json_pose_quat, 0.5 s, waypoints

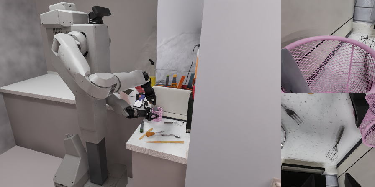R 487 50 200, 33 21 -92, -35 93 8, 32. L 478 172 54, 92 39 -6, 40 -92 0, 82. Camera 803 -1135 717, -31 89 -34, 94 33 0
{"right": {"position": [0.487, 0.050, 0.200], "rotation": [0.184, -0.168, 0.966, 0.075], "gripper": 0.032}, "left": {"position": [0.478, 0.172, 0.054], "rotation": [0.138, -0.713, -0.148, -0.671], "gripper": 0.082}}

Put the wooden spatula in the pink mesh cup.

{"right": {"position": [0.465, -0.053, 0.131], "rotation": [0.180, -0.431, 0.877, 0.110], "gripper": 0.033}, "left": {"gripper": 0.077}}
